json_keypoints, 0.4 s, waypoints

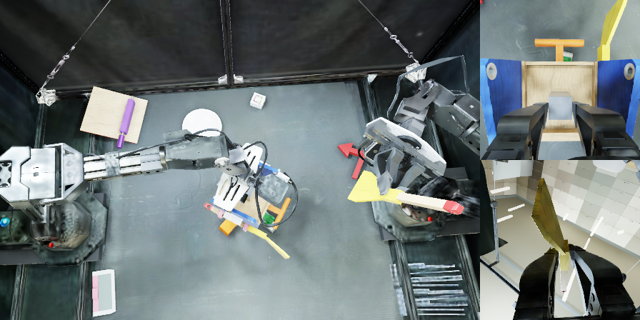R -44 -255 414, -85 53 4, -52 -80 -30, 12. L 31 -23 188, -14 -24 -96, -86 52 0, 28. Camera -160 -4 981, 32 -1 -95, -7 -100 -1
{"right": {"points": [57.8, -319.1, 408.8, -35.7, -242.8, 418.6, -52.0, -268.1, 409.2]}, "left": {"points": [47.7, 5.1, 303.1, 10.3, -11.1, 187.8, 51.0, -35.7, 187.9]}}

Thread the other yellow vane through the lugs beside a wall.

{"right": {"points": [63.6, -315.7, 404.5, -32.1, -243.2, 414.0, -42.7, -259.3, 408.8]}, "left": {"points": [49.8, 3.5, 303.6, 22.5, -18.1, 188.3, 38.6, -29.9, 188.4]}}
